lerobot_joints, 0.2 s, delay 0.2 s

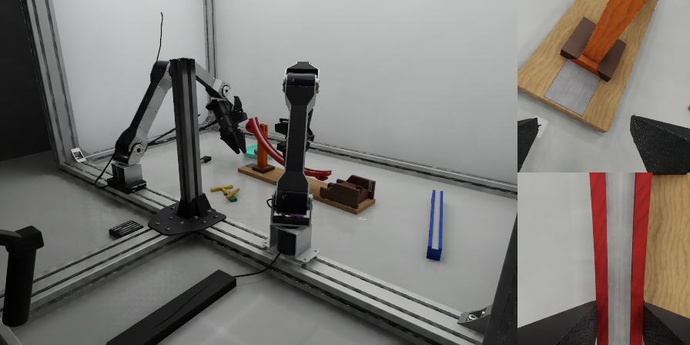R joints 30 127 101 -58 -9 -56, 373 -40 79, -1 20 -98, 100 -4 -2, 28. L joints 2 127 93 -59 37 68, 406 204 68, -3 -60 -80, -90 -34 28, 68. Camera -594 -693 500, 72 59 -36, 63 -78 0
{"right_j1.pos": 30.1, "right_j2.pos": 126.9, "right_j3.pos": 101.2, "right_j4.pos": -58.3, "right_j5.pos": -9.4, "right_j6.pos": -55.6, "right_grip.pos": 31, "left_j1.pos": 2.0, "left_j2.pos": 127.2, "left_j3.pos": 92.7, "left_j4.pos": -58.7, "left_j5.pos": 36.7, "left_j6.pos": 67.8, "left_grip.pos": 77}

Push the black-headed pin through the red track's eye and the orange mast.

{"right_j1.pos": 30.0, "right_j2.pos": 127.2, "right_j3.pos": 101.2, "right_j4.pos": -58.4, "right_j5.pos": -9.3, "right_j6.pos": -55.6, "right_grip.pos": 0, "left_j1.pos": 3.5, "left_j2.pos": 123.5, "left_j3.pos": 90.0, "left_j4.pos": -59.5, "left_j5.pos": 29.2, "left_j6.pos": 53.3, "left_grip.pos": 77}
